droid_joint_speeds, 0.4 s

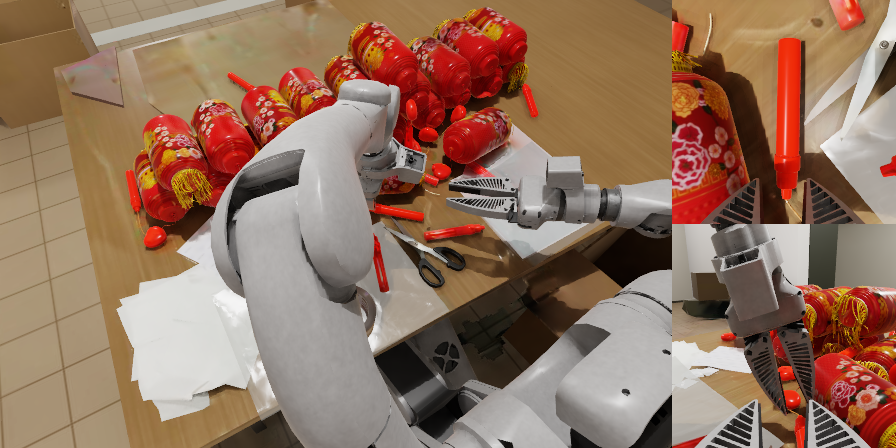R joints -147 -28 78 -161 76 -34 34, 344 -191 142, 75 63 -21, 64 -77 0, 31. L joints -61 6 135 -99 -63 5 -46, 480 -99 56, 18 -23 -96, -66 70 -29, 29. Camera 55 287 749, 48 -33 -81, -56 -83 0

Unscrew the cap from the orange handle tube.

[-0.05, -0.01, 0.01, 0.01, 0.01, 0.05, -0.02, 0.73, -0.03, 0.02, 0.00, -0.01, 0.00, -0.01, -0.02, 0.76]
